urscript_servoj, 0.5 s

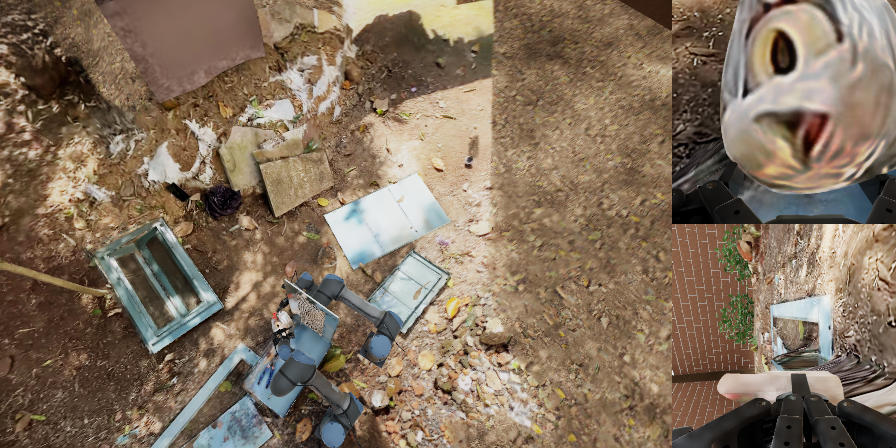R joints -90 -173 -76 18 166 40, 683 -128 177, 16 97 -19, -3 -19 -98, 0. L joints -98 -143 -118 16 77 25, 566 -20 149, 38 -28 -88, -60 -80 0, 87. Camera 129 15 2518, 22 -35 -91, -85 -53 0
servoj([-1.5780, -3.0115, -1.3261, 0.3225, 2.8927, 0.6983]) # right
rq_move(255) # right
servoj([-1.7049, -2.4924, -2.0679, 0.2846, 1.3415, 0.4389]) # left
rq_move(2) # left

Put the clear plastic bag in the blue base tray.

servoj([-1.5751, -3.0012, -1.4011, 0.3907, 2.9031, 0.7044]) # right
servoj([-1.7064, -2.4929, -2.1349, 0.3601, 1.3371, 0.4347]) # left
rq_move(0) # left
